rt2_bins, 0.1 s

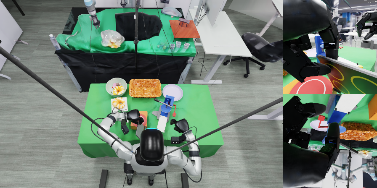R 223 -182 211, 33 27 -91, 70 57 42, 27, tips -3 70 125, 2 104 125, -40 49 63. L 239 63 199, -15 -42 -90, 7 90 -43, 7, tips -12 -78 120, -8 -93 118, -51 -47 58. Camera -164 47 1265, 53 1 -85, 3 -100 1

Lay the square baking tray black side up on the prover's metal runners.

0 128 128 128 128 128 128 169 128 128 128 128 128 128 128 128 128 129 130 126 107 147 149 255 128 128 128 128 128 128 128 128 128
